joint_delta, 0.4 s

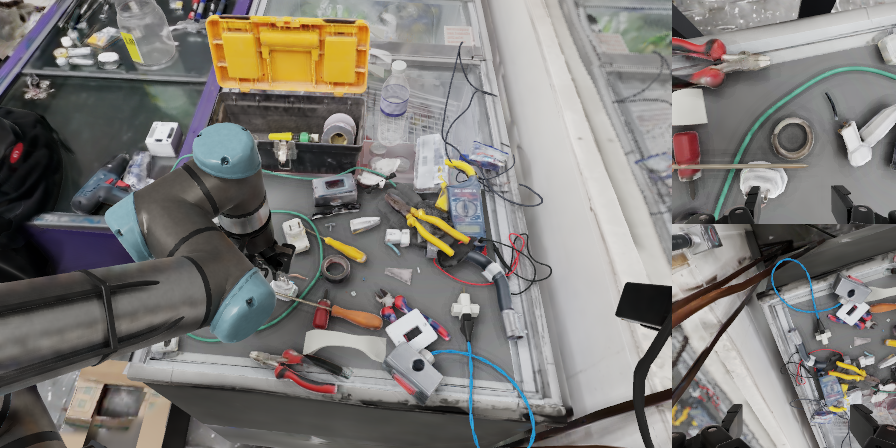R joints 77 -125 111 -104 -83 -12, 378 -223 427, 48 1 -88, -1 100 1, 88. L joints 66 -89 129 -129 -90 -32, 426 264 80, 0 1 -100, -14 99 1, 60. Camera 145 -6 768, 51 22 -83, 40 -92 0

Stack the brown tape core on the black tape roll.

L473459570467494373499
